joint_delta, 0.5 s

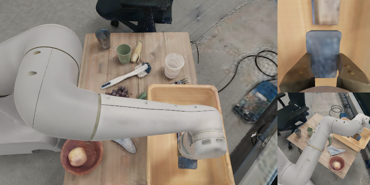R joints 6 67 -12 48 11 61 -84, 742 -314 74, 8 -3 -100, 99 -12 9, 67. Camera 549 -411 784, 3 45 -89, 100 -6 1

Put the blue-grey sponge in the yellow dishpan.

R488547496457506500495460
